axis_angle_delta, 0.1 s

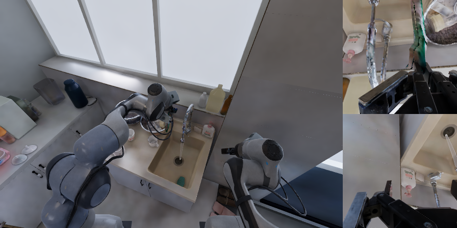R 343 -366 389, 47 0 -88, 0 100 0, 88. L 629 -19 413, 45 -19 -87, 45 89 4, 9. Camera -74 -31 1133, 68 0 -73, 1 -100 0

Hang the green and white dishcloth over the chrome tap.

left position: 5.0 -6.8 4.6; rotation: -0.41 0.29 0.86 4.9; gripper: 0.0
